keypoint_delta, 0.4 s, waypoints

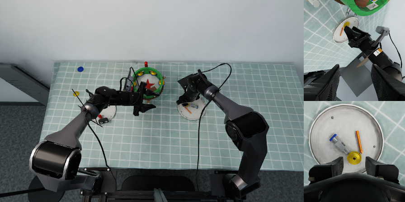R 184 817 340, 0 100 1, -87 0 -49, 43. L 10 664 285, 84 52 17, 26 -65 71, 49. Camera 851, 0 92 39, 100 0 0

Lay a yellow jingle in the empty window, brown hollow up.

R500500500504501502496501498 L508512493501500499501499486
